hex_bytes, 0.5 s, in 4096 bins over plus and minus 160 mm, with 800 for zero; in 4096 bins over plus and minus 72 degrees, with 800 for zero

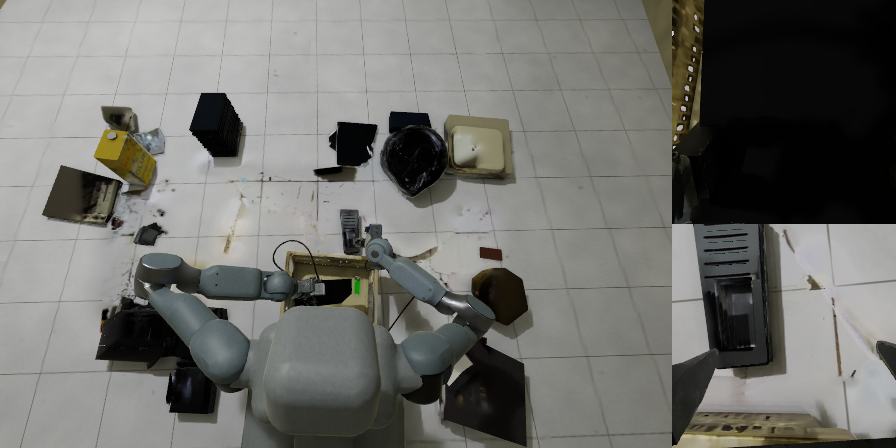R 165 1288 377, 0 91 41, 100 1 -1, 101. L -44 1276 143, 43 90 3, 7 0 -100, 75. Camera 1464, 1 94 33, 100 -2 0

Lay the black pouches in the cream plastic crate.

A1E558B858178347B50015FC956C7F7BB8098A2A7F
